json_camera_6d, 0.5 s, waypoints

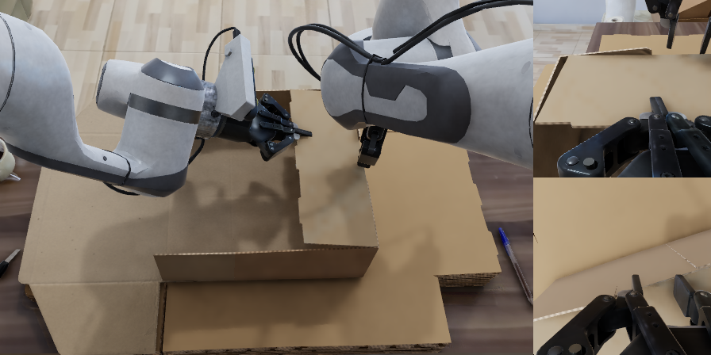R 167 -41 876, -4 55 83, -28 80 -54, 35. L 64 -72 905, 88 18 44, 8 85 -52, 0. Camera 899, 5 -55 -84
{"right": {"position": [0.167, -0.041, 0.876], "rotation": [0.960, 0.252, -0.124, -0.279, 0.796, -0.537], "gripper": 0.035}, "left": {"position": [0.064, -0.072, 0.905], "rotation": [0.471, -0.488, -0.735, 0.080, 0.853, -0.515], "gripper": 0.000}}

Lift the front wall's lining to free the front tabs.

{"right": {"position": [0.160, -0.056, 0.851], "rotation": [0.962, 0.247, -0.113, -0.268, 0.798, -0.539], "gripper": 0.000}, "left": {"position": [0.035, -0.077, 0.869], "rotation": [0.462, -0.504, -0.730, 0.046, 0.836, -0.547], "gripper": 0.000}}
